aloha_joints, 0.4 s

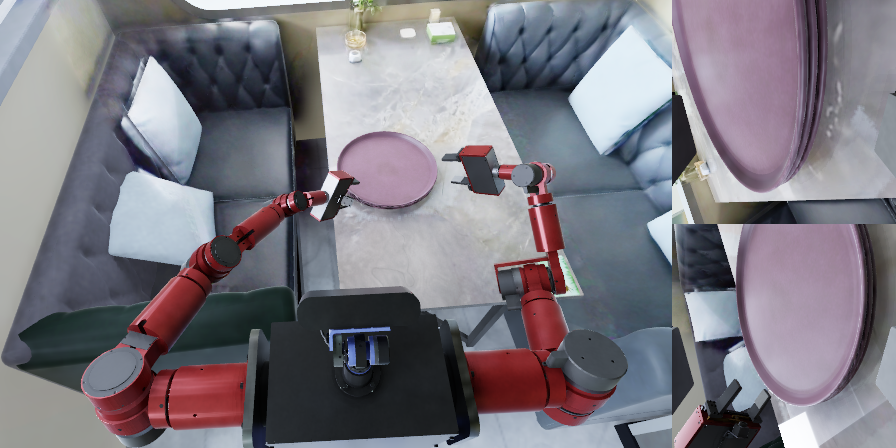R joints 163 -78 70 51 59 -72 -128, 658 -351 445, 59 61 -53, -30 -45 -84, 78. L joints -161 -109 -133 -11 14 -18 -43, 647 -29 362, 57 -54 -62, -44 44 -78, 77. Camera -151 31 1366, 56 -1 -83, -5 -100 -2
[-2.801, -1.904, -2.316, -0.191, 0.250, -0.307, -0.750, 0.99, 2.852, -1.363, 1.219, 0.888, 1.029, -1.258, -2.241, 1.00]

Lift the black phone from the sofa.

[-2.798, -1.903, -2.345, -0.191, 0.274, -0.305, -0.763, 1.00, 2.861, -1.360, 1.218, 0.888, 1.031, -1.267, -2.236, 1.00]
